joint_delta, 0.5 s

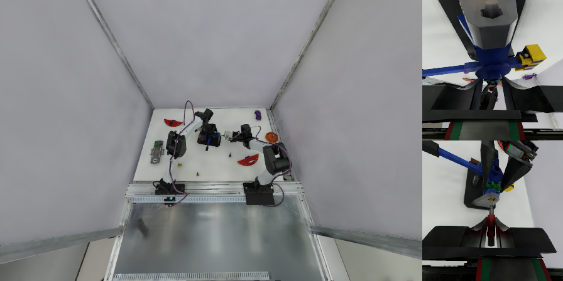R joints 15 95 45 15 -42 -59, 377 -107 98, 41 81 -43, 85 -16 50, 18. L joints -31 131 118 -64 11 -110, 399 -15 100, 8 -27 -96, 97 -19 13, 44. Camera -146 2 970, 49 1 -87, -1 -100 -2

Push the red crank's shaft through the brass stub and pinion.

R514510509513515514482 L500500500500500500456
